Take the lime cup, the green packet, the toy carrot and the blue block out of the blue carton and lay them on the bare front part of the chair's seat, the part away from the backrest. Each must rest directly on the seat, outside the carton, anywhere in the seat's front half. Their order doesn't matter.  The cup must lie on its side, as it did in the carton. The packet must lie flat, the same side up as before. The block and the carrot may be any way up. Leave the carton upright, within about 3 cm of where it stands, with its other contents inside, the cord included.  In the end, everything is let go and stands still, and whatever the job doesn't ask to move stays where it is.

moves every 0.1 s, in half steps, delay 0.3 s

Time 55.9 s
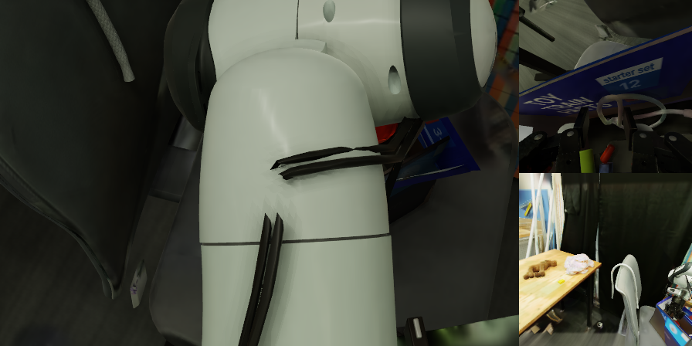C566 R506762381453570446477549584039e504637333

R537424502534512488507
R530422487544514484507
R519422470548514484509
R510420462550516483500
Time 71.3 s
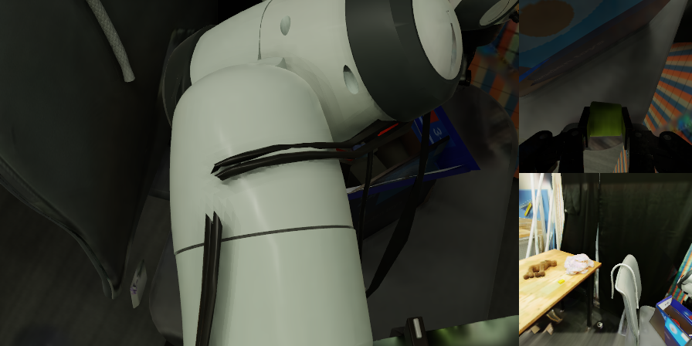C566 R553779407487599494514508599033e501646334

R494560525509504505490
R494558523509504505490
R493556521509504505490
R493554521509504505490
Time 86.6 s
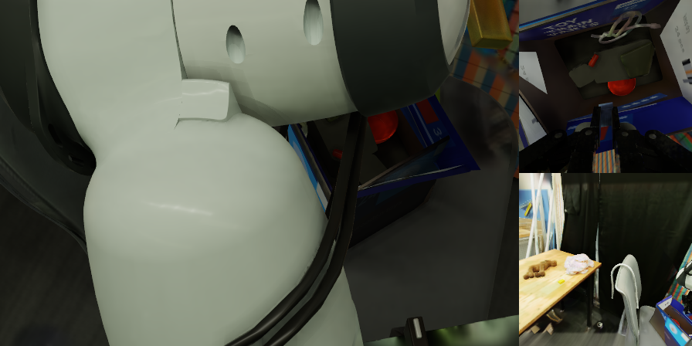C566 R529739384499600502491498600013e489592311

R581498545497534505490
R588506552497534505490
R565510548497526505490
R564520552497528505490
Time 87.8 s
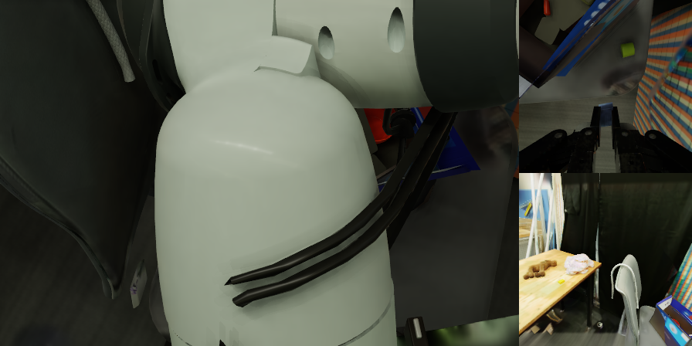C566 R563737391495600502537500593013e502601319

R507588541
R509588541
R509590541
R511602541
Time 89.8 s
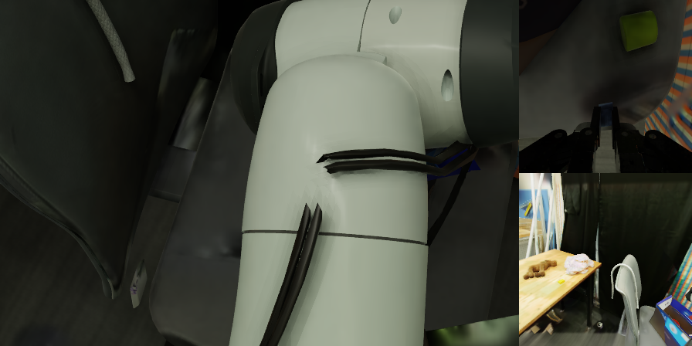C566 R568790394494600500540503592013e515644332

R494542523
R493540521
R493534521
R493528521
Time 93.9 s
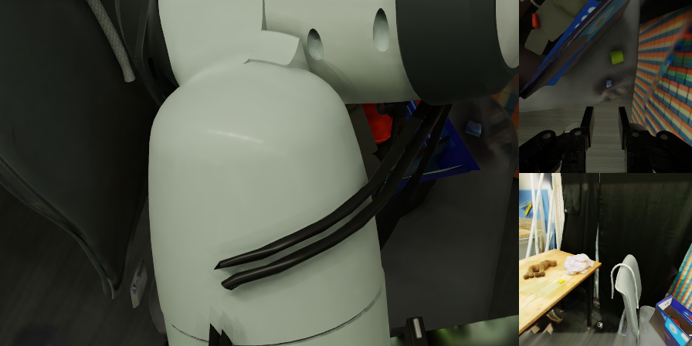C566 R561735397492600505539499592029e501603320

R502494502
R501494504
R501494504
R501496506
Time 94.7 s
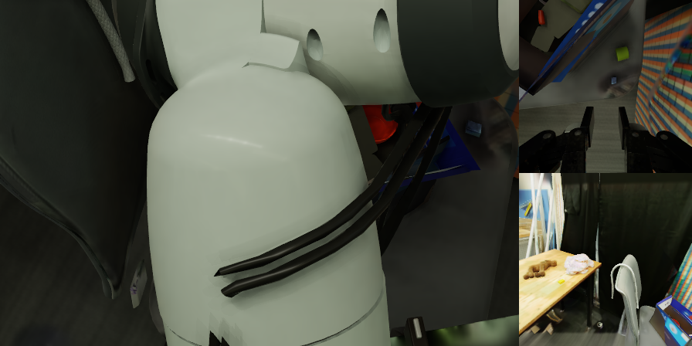C566 R561734395494600502540500592029e500602319

hold
R492504499e496504503
R472510493496498501500e476504504
R444518483494498499500e450506502
R416524470491496495500e415508500
R395528457488496492500e381510494
R384526449490496488500e358514486
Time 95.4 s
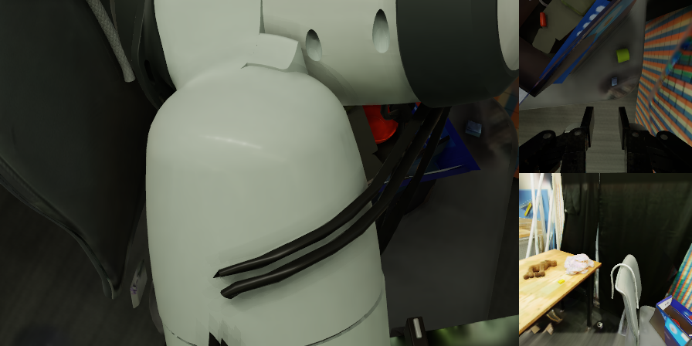C566 R559734395493600501539501592029e499601319

R387518444491496485500e345516473
R397506444497496482500e341516458
R410492448501498482500e347516447
R425480454503498483500e360514439
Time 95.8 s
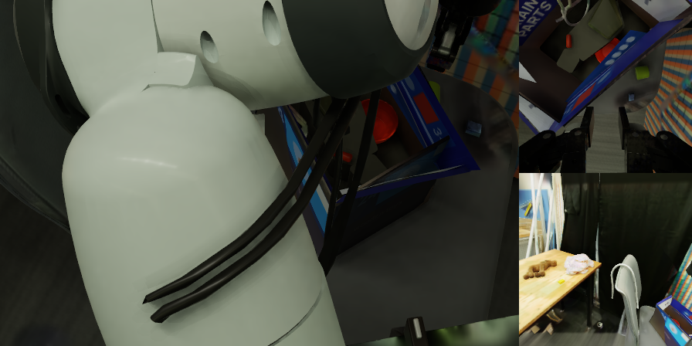C566 R542737389495600495536507593029e485601317

R443474461508500485500e379512435
R460474470508500486500e403512443
R483478481508502488500e432512457
R501486492507502493500e457512475
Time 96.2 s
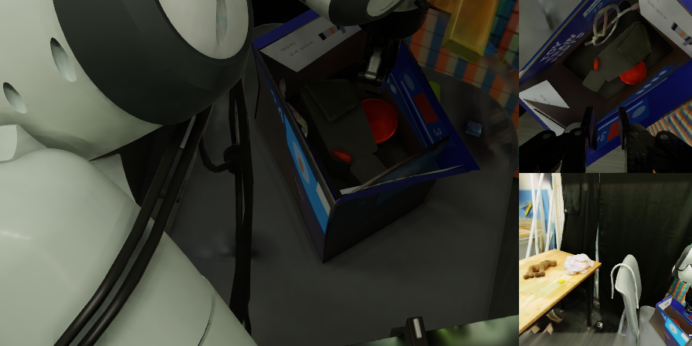C566 R525736382501600493533506594029e465602310

R512492500507502495500
R519494503505502495500
R517496505506502497500
R515496506506502497500
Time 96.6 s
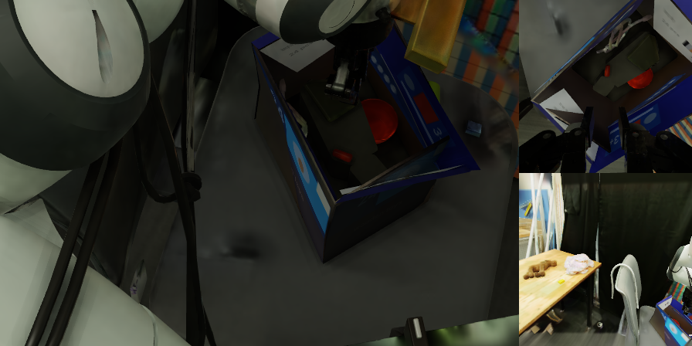C566 R519733378505600494533504594029e456602303

R514496508506502497500
R511496506506500497500
R507498503
hold
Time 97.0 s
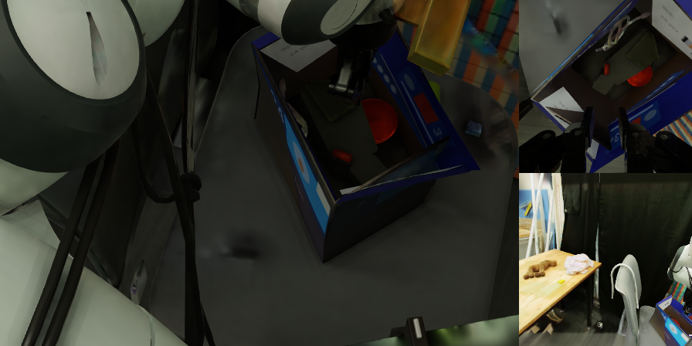C566 R520733378505600494534504594029e455602303

hold
hold
hold
hold
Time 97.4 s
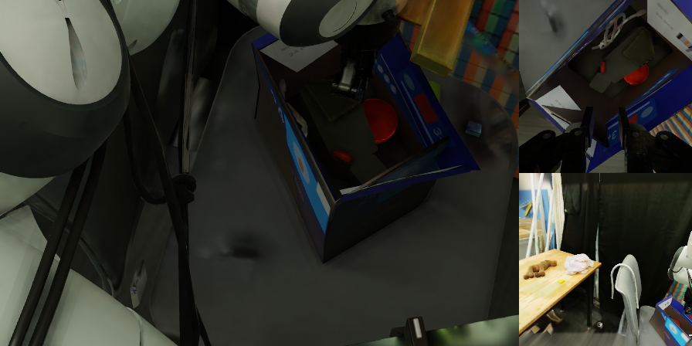C566 R521733379506600496534501594029e454604303

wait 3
R499530504499504508500
R499560508498508514500
R500578510497510519500
R504592513497510521500
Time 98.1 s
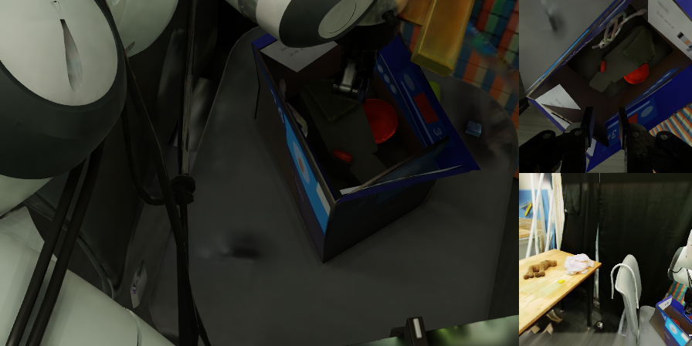C566 R521733379506600496534501594029e454604304

R503598520498510523500
R499594520498510523500
R494596515497506517500
R491600510496502511500
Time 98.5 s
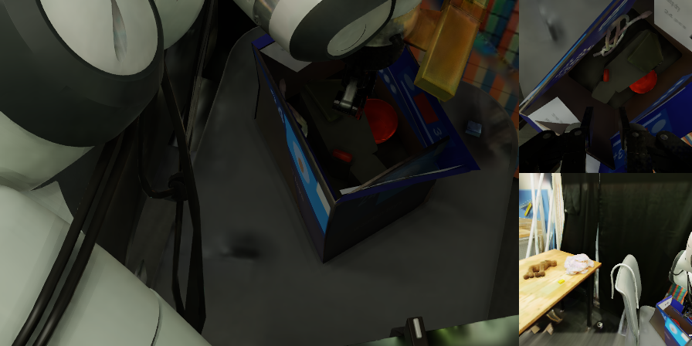C566 R521743378498600496539504592029e457607309

R489596506497500507500
R489590504
R493580505
R495570509
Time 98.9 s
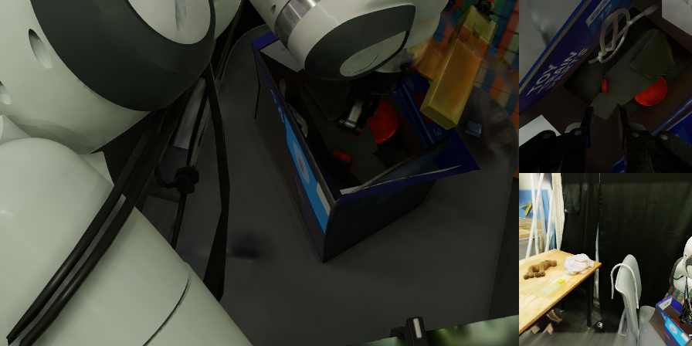C566 R521754378491600496542507591029e462613316

R498558511
R498546512
R498538512
R498534512
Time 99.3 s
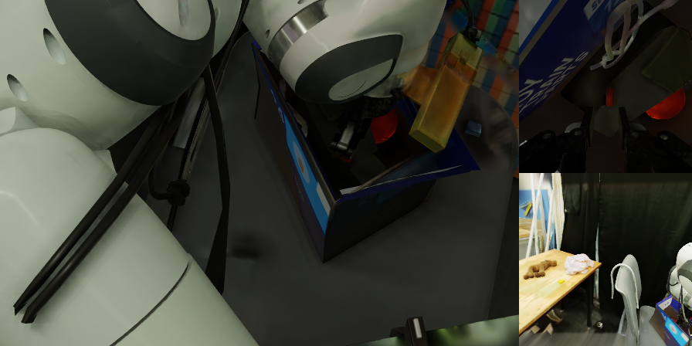C566 R519766376490599495541509591029e462621319

R496532511
R496532511
R496532511
R496532511
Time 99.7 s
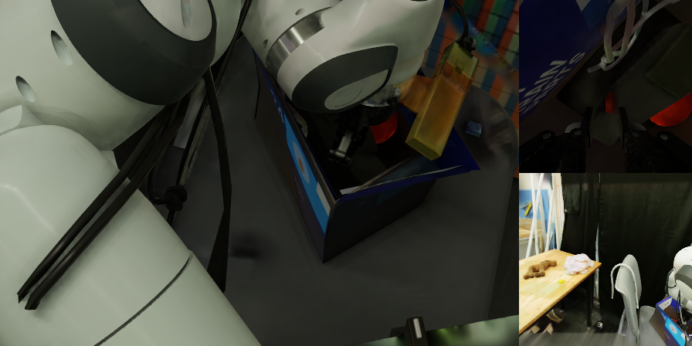C566 R519770376491599495541508591029e462624321

R498526511
R498522511
R498516511
R498514511
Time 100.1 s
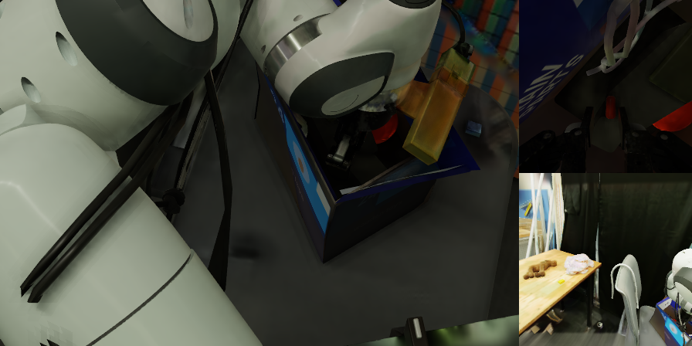C566 R519773376491599495541508591029e462626321

R498512511
R498512511
R497512509
R499508506
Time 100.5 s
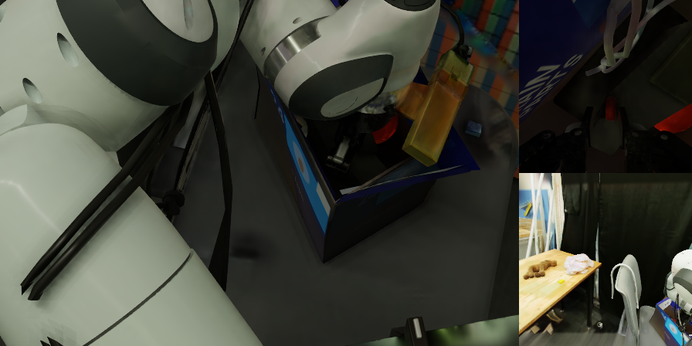C566 R519774376491599495541508591029e462627322

R501504504
hold
hold
hold
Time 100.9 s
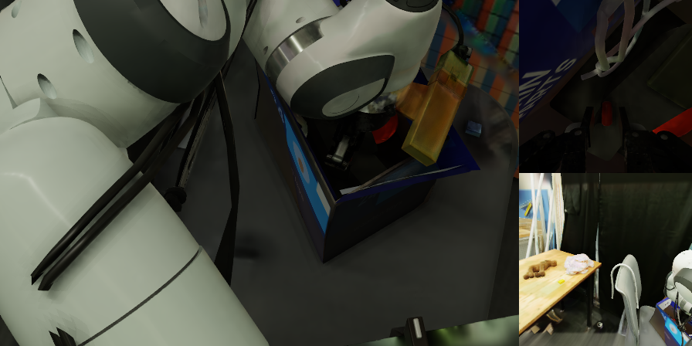C566 R519775377490599496541508591029e464628323

hold
hold
R499500496498500500472
R500498498498500500472
R500498498498500500475
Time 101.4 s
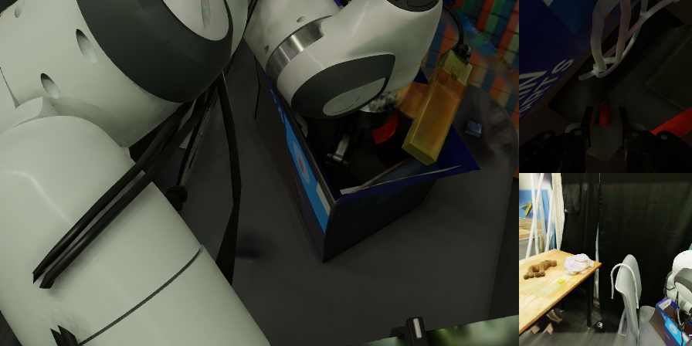C566 R519775378489599496541508591029e464628323

R500498498498500500486
R500498498498500500491
R500498498498500500491
R500498498498500500491
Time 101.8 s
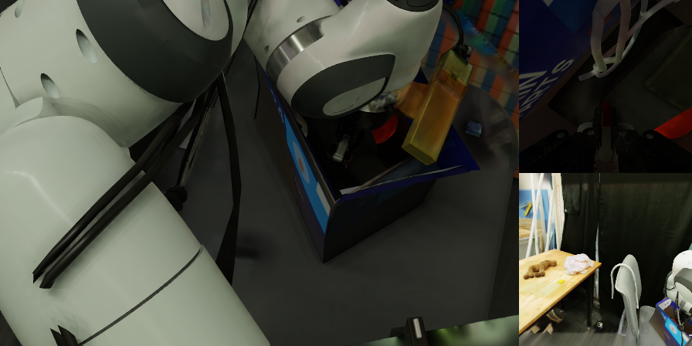C566 R519775378489599496541508591010e464628323

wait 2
R502464502
R505430505
R504388511
R498354514
R495336507501504506491
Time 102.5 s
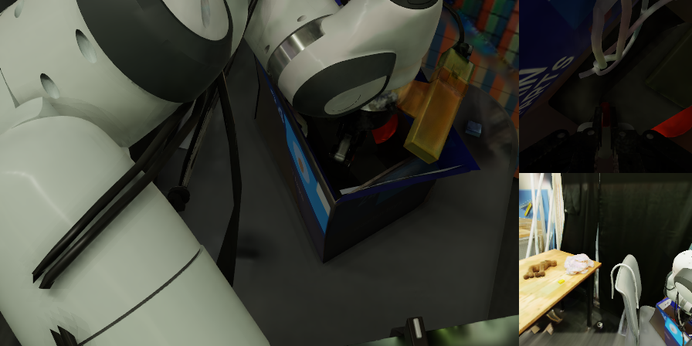C566 R520774378490599495540509591010e464627322

R492332499501504506491
R506342499501504508491
R518354501501504508491
R539398512501504508491
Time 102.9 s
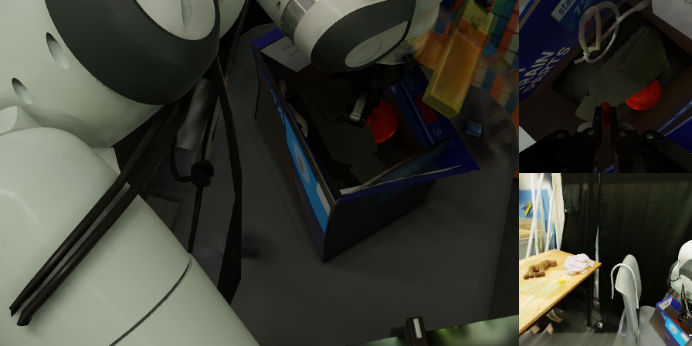C566 R524756383493600495540508591010e463619319

R552436522499504508491
R560468530499504506491
R543486527499502506491
R549496536
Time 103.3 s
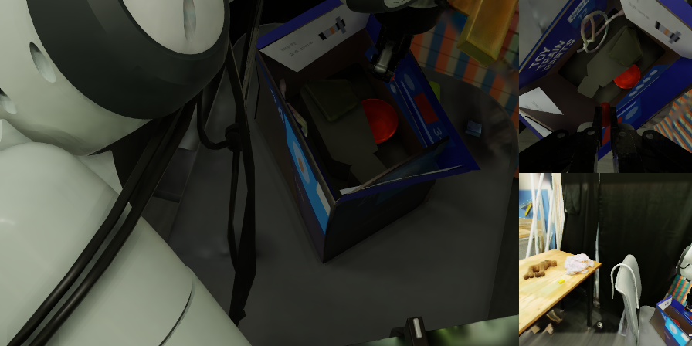C566 R528737386492600495540507591010e465608314

R554504544
R566508554
R550510542
R554520544
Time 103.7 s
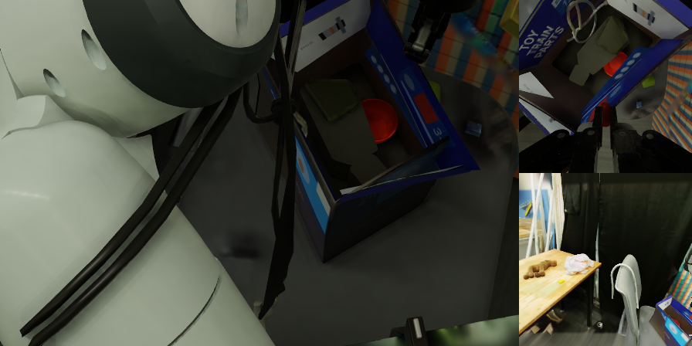C566 R538732390490599496542508590010e472608317

R555528548
R564534554
R559556551
R550574544
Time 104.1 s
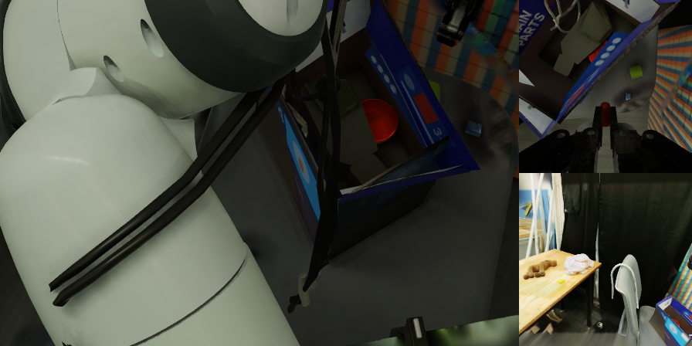C566 R548733395490599496543508590010e479613322

R539590540
R524600536
R516604534
R510606535
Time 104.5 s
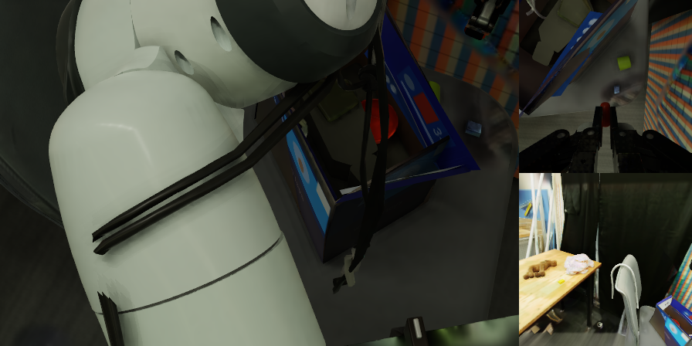C566 R557739400491599495543509590010e486621328

R506578534507498503491
R508578535506498501491
R508582537508500501491
R508592537509500503491
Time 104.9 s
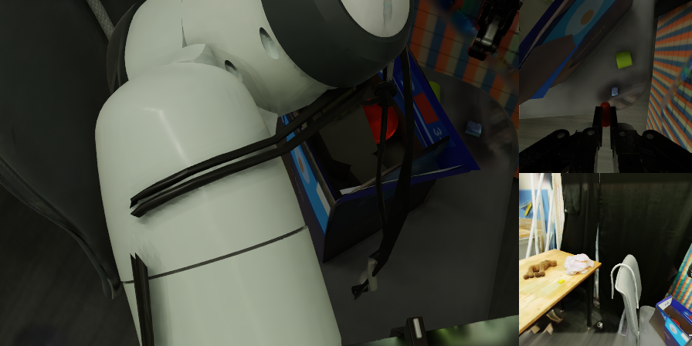C566 R560753401490599492541512590010e492631331

R508574533509502503491
R510580533508502501491
R510584535508502501491
R508596537508502501491
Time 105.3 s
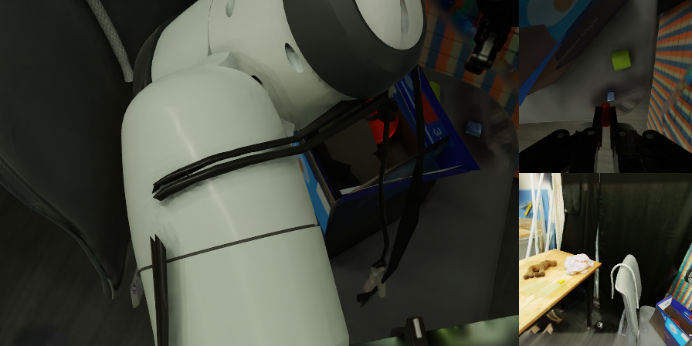C566 R562764402490599491540512591010e495639333

R506576534509502503491
R501580530509504503491
R497578529509504503491
R493576530508504501491
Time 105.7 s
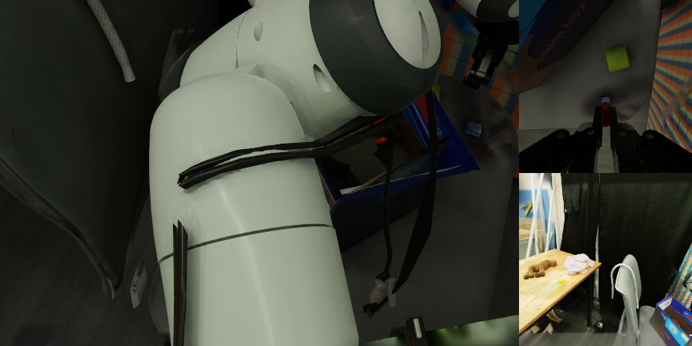C566 R563775403490599491540512591010e500648334

R493572528508504501491
R494558527508504501491e533540492
R494548527511504502491e535530494
R498538525509504503491
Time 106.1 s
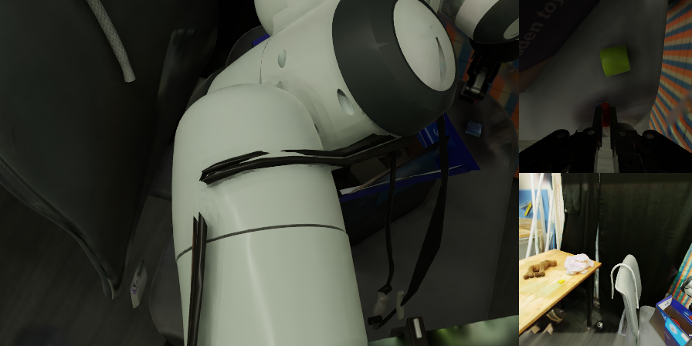C566 R564786403490599491539512591010e503656333

R502530522506504501491
R501526520
R501526518
R499528516
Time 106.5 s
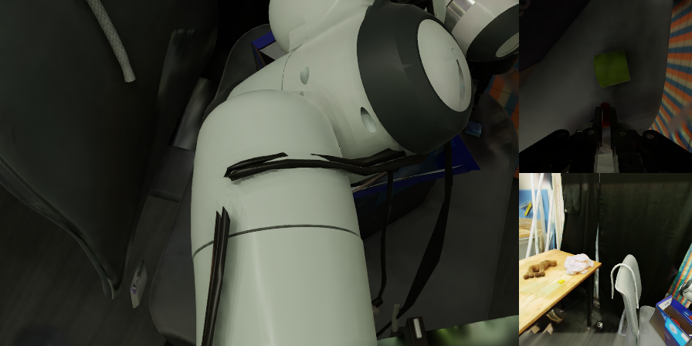C566 R563793404489599493540511591010e506660332

R499528516e527518493
R500526514e529512493
R501518516
R501508516506502501491
